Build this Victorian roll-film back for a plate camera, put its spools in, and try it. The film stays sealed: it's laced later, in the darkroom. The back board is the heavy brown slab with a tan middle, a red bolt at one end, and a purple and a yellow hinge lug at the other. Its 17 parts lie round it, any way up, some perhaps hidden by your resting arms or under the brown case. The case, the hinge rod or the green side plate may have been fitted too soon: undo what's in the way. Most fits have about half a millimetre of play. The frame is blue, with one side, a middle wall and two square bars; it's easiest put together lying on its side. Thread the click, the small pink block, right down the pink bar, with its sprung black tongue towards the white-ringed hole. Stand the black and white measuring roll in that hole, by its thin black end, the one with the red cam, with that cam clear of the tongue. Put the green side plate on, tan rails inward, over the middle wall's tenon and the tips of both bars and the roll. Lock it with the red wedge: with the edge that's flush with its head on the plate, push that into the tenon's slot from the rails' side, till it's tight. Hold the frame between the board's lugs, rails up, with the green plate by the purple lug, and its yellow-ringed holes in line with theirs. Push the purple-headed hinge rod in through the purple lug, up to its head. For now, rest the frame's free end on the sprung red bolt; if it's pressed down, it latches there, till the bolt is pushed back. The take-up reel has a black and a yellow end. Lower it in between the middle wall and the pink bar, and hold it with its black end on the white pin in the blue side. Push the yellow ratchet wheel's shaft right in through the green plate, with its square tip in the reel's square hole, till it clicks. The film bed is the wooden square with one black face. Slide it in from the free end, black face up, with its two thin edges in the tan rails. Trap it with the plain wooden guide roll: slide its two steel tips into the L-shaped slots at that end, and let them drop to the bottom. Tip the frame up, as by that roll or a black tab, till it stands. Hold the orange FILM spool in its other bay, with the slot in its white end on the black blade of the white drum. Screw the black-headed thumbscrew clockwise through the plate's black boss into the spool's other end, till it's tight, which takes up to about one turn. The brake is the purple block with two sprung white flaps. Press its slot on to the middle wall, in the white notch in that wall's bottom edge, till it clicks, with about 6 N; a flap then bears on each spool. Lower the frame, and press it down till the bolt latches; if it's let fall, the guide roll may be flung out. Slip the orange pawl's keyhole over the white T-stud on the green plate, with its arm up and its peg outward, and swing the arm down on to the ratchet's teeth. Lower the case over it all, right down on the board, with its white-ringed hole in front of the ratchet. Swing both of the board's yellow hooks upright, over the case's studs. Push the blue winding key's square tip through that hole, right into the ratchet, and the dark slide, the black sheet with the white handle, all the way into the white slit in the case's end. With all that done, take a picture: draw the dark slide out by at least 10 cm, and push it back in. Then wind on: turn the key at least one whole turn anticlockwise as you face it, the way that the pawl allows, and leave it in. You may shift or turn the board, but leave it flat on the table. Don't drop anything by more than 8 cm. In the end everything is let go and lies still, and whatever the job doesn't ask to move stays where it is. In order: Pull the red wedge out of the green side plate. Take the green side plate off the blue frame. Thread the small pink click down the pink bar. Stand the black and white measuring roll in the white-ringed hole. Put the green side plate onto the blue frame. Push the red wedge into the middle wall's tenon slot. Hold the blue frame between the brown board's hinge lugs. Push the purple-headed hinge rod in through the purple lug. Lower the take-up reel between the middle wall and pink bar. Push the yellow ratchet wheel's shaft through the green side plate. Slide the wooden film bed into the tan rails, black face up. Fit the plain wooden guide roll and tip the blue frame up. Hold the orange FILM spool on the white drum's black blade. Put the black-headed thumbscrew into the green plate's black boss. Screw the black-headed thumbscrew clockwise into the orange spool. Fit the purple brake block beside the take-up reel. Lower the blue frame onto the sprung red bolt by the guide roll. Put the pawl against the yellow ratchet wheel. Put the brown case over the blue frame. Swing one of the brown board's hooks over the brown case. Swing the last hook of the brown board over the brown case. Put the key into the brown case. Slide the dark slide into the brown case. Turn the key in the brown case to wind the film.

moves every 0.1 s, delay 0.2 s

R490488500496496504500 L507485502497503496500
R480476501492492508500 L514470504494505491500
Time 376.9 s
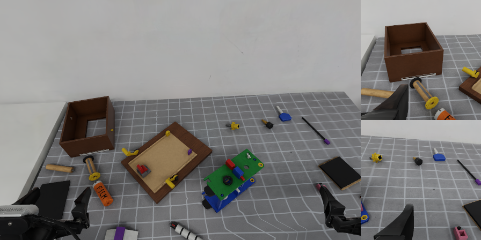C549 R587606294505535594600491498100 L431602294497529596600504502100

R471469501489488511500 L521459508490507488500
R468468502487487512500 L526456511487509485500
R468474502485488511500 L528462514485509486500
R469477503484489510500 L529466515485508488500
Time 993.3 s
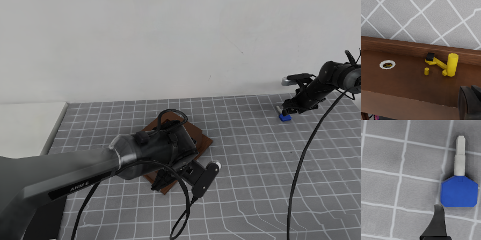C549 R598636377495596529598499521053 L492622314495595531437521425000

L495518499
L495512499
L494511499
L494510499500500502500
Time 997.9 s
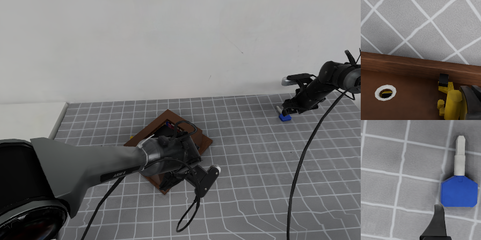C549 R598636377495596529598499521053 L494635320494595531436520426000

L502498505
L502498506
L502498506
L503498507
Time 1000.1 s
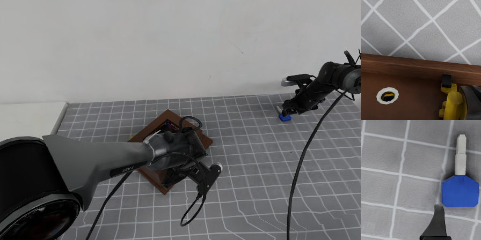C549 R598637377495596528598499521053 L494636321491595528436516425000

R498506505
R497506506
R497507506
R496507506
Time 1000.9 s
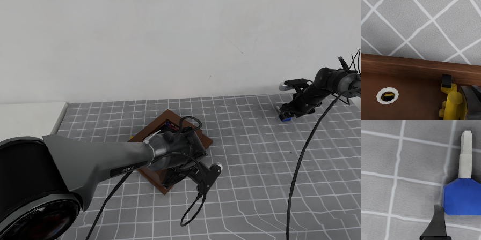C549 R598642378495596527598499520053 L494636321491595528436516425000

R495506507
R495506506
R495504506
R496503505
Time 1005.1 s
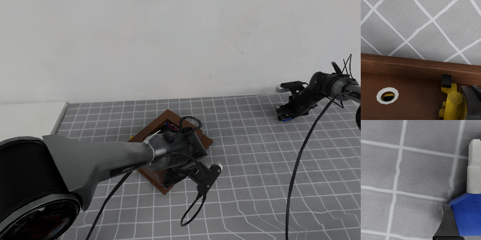C549 R597646380495596529598500520040 L494636321491595528436516425000

R502499499500500499461
R501500500
R501500499
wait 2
R500490500 L499495496
R499480500 L498490491
R487479491501497499490 L499481491500499500540
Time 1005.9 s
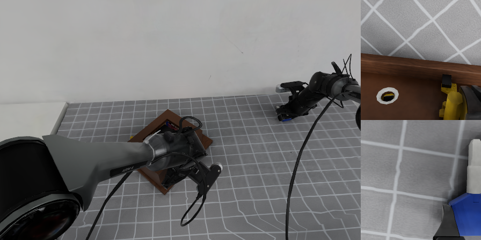C549 R597646380495596529598500519039 L494636321491595528436516425000

R476479486503494497490 L500473492500497499540
R470481486505492496490 L504469494500497498536
R466484487507491495490 L511461505503495493517
R467485486508491495490 L516455513506492489505
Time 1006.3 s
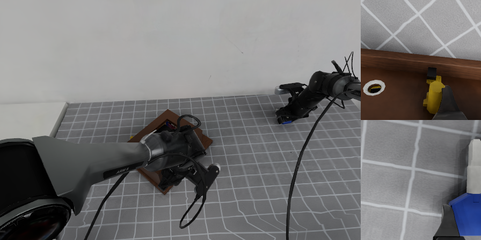C549 R592644374495597524597500522039 L491633317486596525438511422037

R467485486508491495490 L517452516507490487500
R478486494508494497490 L503470504501492493500
R477486494508494497490 L496475498498491496500
R474486491508493497490 L493473495497489496500
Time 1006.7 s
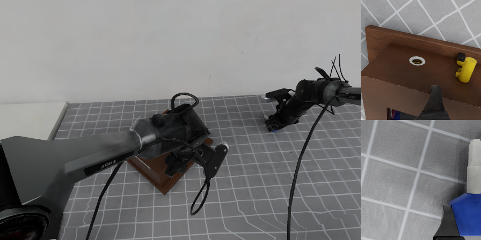C549 R581643366496597525594495533039 L498619324497594533446526420048

R469486487507492496490 L493466496497487495500
R475487494507493497490 L493475494497491496500
R475487494507494497490 L486479495496490497500
R473487491507493497490 L479480497496489497500
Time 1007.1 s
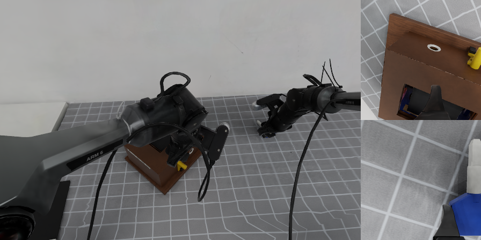C549 R572642359498596527591491539039 L498610327500594534458531415048

R468487487508492497490 L475477499496487496500
R474488493507493498490 L480482496496490498500
R473488493507493499490 L474489496496490499500
R470487490507493498490 L465493497496489500500
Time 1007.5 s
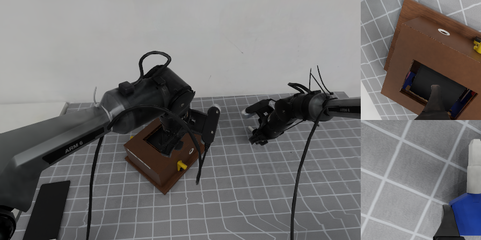C549 R564641352500596529588486546039 L493602330502594534470533410048

R466487486507492498490 L457494498496487500500
R472488492507493499490 L466498494496490501500
R472488492506493499490 L466500491495490501500
R469488489506493499490 L463500491495489501500
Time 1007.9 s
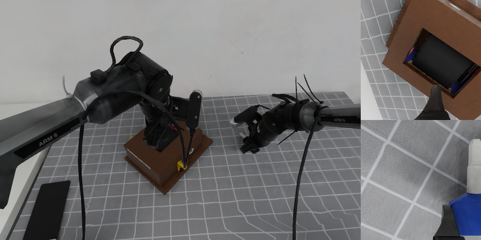C549 R555640346502595531583481553039 L484598334500594535483535408048

R463488484506491499490 L456499492495487501500
R471489490505493500490 L466501490495490501500
R472489489505493499490 L466501487495490500500
R470489486505493499490 L463501486495488500500
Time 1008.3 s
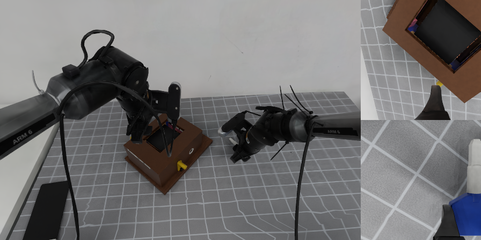C549 R546639340502594533578477559039 L472597336497594535495535407048

R465489481505492498490 L458500486496486500500
R473490487504494499490 L469501486496490500500
R473490487504494498490 L468502484495490500500
R471489484504493498490 L464502483495488500500
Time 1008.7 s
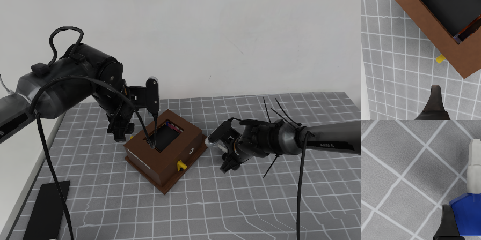C549 R537638334502593536572474564039 L461595336494593535508535407048

R465489480505492498490 L459502482496486499500
R473489487504494499490 L470503482495490500500
R476489494504496500490 L470503480495490499500
R477489499504497500490 L466503478496488499500
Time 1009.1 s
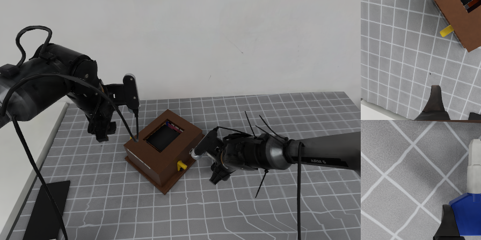C549 R528637327502592538565470569039 L449594335490593535521536409048

R475489501504496501490 L462503476496486499500
R477492505503497501490 L462503474496484498500
R480493510 L462503472496484498500
R484493513 L464503471496485498500
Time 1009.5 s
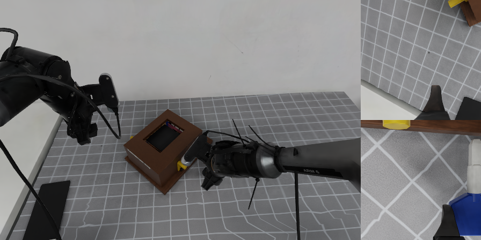C549 R522636325502592540562467571039 L437594332487593534534536413048

R488493510 L466504469496485498500
R491494506 L466505466496484498500
R493494504 L471506467496485498500
R494495504 L472506465496485497500
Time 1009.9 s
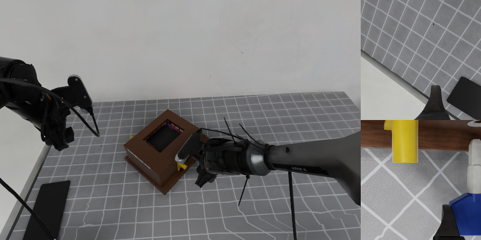C549 R519636327503591541562466571039 L423593326482593532549537421048

R494494504 L472506463496484497500
R494494504 L476507465496485497500
R494495503 L478508463496485497500
R497497502 L478508460496483497500
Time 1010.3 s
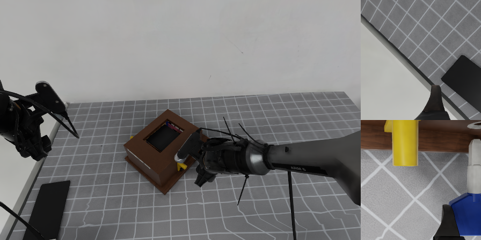C549 R518635327502591541562466571039 L411592319478593530563537432048

R498498501 L483508463497485497500
L484510461497485496500
L483512457496483496500
L488511463496486496500
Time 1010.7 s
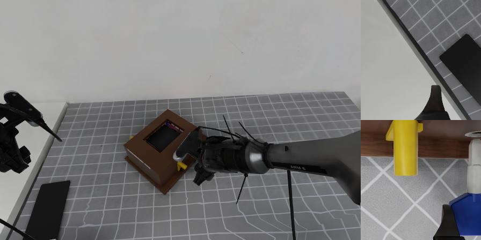C549 R517635328501591542562467571039 L402593310474593527575537445048

L492519466496486494500
L494528466496484493500
L498527471496487493500
L501531476496487492500
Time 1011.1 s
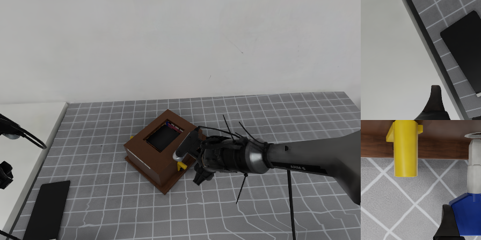C549 R517635328501591542562467571039 L395596299472593521584535459048

L503536477496487491500
L505539478496487490500
L508542477495487489500
L510543475495486489500
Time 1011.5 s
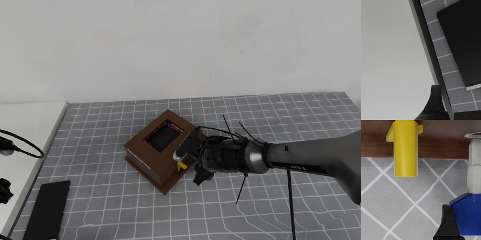C549 R517635328501591542562467571039 L392605292474595516592529473048

L511540476495487489500
L513539475495486489500
L515540473495486489500
L516536475495487490500
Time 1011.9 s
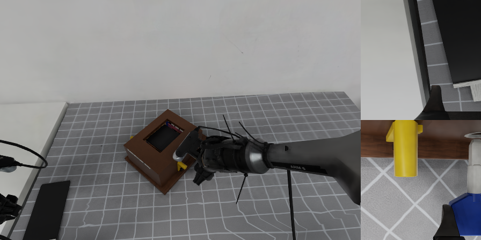C549 R517635328501591542562467571039 L392617286480598510597521487048

L518533475496488490500
L518529477496488490500
L519526478496489491500
L518522481496491491500
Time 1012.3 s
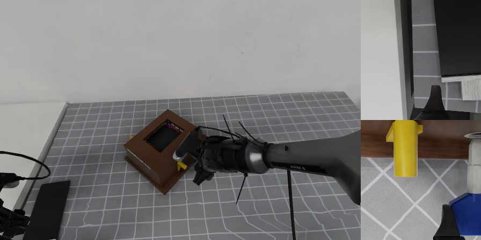C549 R517635328501591542562467571039 L394627279486599505599514501048

L516517484497494492500
L516515486497495493500
L517514487497496494500
L517513487496496494500
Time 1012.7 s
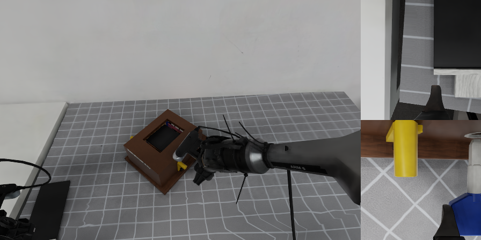C549 R517635328501591542562467571039 L396632275490599503599509512048

L517512487496496493500
L516512487496496493500
L516512487497497493500
L516510488497497494500
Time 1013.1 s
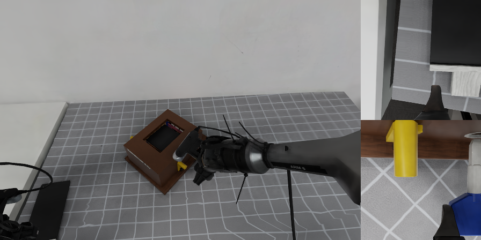C549 R517635328501591542562467571039 L397634273492600502598508516048

L515508490497499495500
L514506492497500495500
L514505493497500495500
L513505492497500495500
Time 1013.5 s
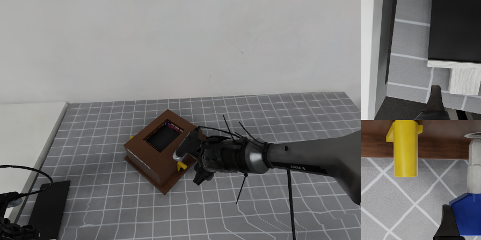C549 R517635328501591542562467571039 L398636272493600502598506518048

L513505492497500495500
L512504493497500496500
L508502496498501497500
L505501497
